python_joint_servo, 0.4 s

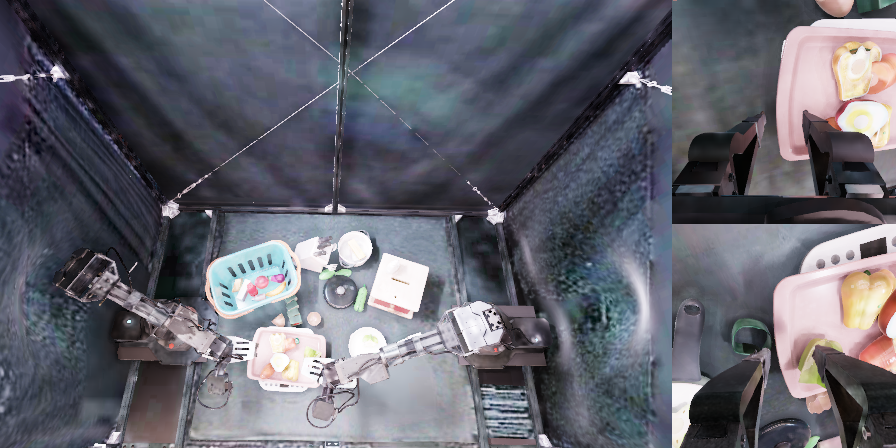R joints 17 26 -9 -9 59 -57, -115 36 83, 5 25 -97, 21 94 25, 32. L joints -26 -28 58 8 47 63, -69 256 82, -1 -25 -97, -7 -97 25, 32. Camera -217 32 1245, 44 -2 -90, 1 -100 3
right.servo_j([0.289, 0.461, -0.162, -0.156, 1.037, -0.990])
right.gripper.move(0.032)
left.servo_j([-0.446, -0.495, 1.005, 0.136, 0.827, 1.101])
left.gripper.move(0.032)

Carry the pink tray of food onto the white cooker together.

right.servo_j([0.294, 0.408, -0.210, -0.143, 1.123, -1.001])
right.gripper.move(0.033)
left.servo_j([-0.462, -0.569, 0.925, 0.118, 0.966, 1.127])
left.gripper.move(0.033)
